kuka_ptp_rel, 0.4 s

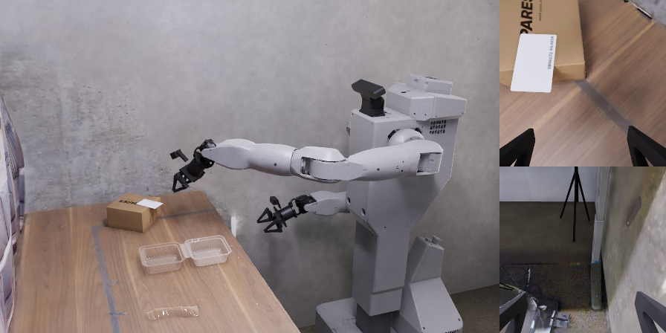R joints 31 -4 -4 126 -5 -26 1, 448 -254 -146, 94 0 -35, 0 -100 0, 89. L joints 95 13 -94 -56 94 50 2, 840 -111 153, 47 -44 -76, -69 -73 0, 76. Torso joints -450. Base. Camera 1205 1747 915, -31 -89 -34, -94 33 0

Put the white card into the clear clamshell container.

R: GRIP(89.0)
L: GRIP(76.4)
SET_base({forward 19.2, left 0.0, turn_left 0.00})
